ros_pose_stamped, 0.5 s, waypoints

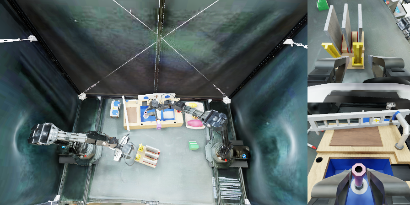R 263 60 96, -8 85 -51, 100 10 0, 22. L -38 136 146, -22 -67 -71, -95 30 1, 38. Camera -198 29 1249, 43 -2 -90, 2 -100 3
right_pose: {position: {x: 0.2632, y: 0.0600, z: 0.0965}, orientation: {x: -0.584, y: -0.645, z: -0.331, w: 0.364}}
right_gripper: {position: 0.0218}
left_pose: {position: {x: -0.0379, y: 0.1364, z: 0.1460}, orientation: {x: 0.548, y: -0.744, z: 0.222, w: 0.312}}
left_gripper: {position: 0.0380}

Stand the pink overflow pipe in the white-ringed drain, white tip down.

right_pose: {position: {x: 0.2626, y: 0.0591, z: 0.0838}, orientation: {x: -0.584, y: -0.646, z: -0.329, w: 0.365}}
right_gripper: {position: 0.0000}
left_pose: {position: {x: -0.0378, y: 0.1363, z: 0.1460}, orientation: {x: 0.547, y: -0.744, z: 0.222, w: 0.313}}
